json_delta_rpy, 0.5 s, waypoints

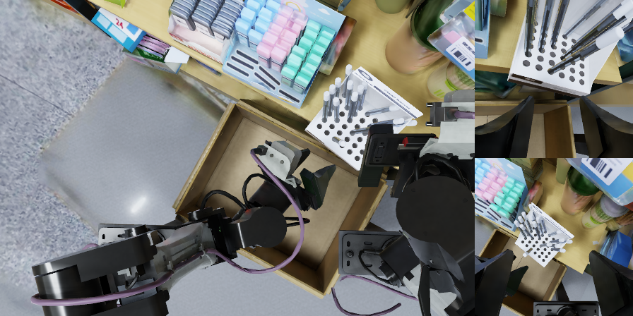R 194 -172 314, 84 0 -54, 1 -100 2, 87. L 167 -78 62, 73 -62 -28, -47 -76 44, 53. Camera 144 -12 872, 3 9 -100, 2 -100 -9

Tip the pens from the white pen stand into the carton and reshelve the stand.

{"right": {"position": {"x": 0.0, "y": 0.0, "z": 0.1}}, "left": {"position": {"x": -2.4, "y": -4.4, "z": -15.2}, "rotation": {"roll": -42.5, "pitch": 37.5, "yaw": 6.7}, "grip": 0.88}}
